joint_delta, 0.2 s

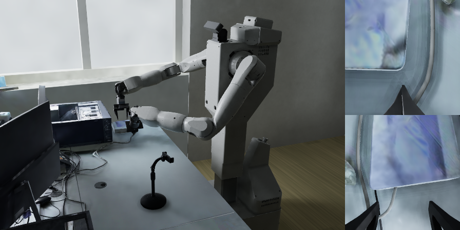R joints -43 -59 53 74 -18 -6 72, 622 -371 48, 6 59 -81, 99 -12 -1, 60. L joints 41 11 -54 -74 -11 37 65, 596 -168 14, -2 -57 -82, -100 3 1, 0. Torso joints -380. Base. Head 0 50. Camera 1031 1816 869, -31 -89 -34, -94 33 0

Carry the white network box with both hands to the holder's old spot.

R496512508479510525516501 L511483520534480483512500 E500500
